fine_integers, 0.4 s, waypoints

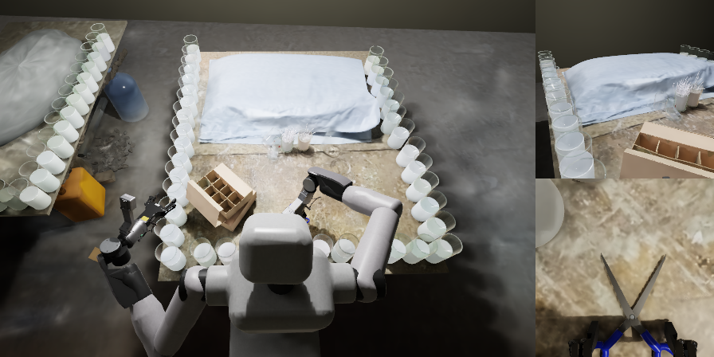R 379 -94 13, -25 24 -94, 70 71 0, 70. L 355 428 283, 88 -37 -31, -37 -93 5, 70. Camera -142 34 1265, 51 -1 -86, -1 -100 0
37851,-9443,1337,-10607,-26013,-1901,6986,35453,42792,28310,23116,-4078,16693,7040

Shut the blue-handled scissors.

37901,-9440,1382,-10641,-26034,-1827,3961,35453,42792,28310,23116,-4078,16693,7040
